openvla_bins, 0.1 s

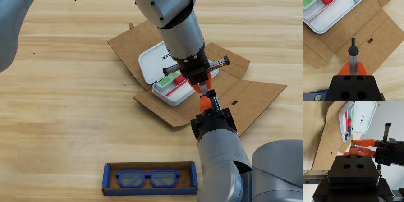R 109 8 536, 4 -45 89, -40 -83 -40, 17. L 113 -29 590, 38 52 76, 91 -34 -23, 14. Camera 521, -1 -69 -72

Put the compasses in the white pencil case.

128 127 130 128 128 128 0 128 128 128 128 128 128 0
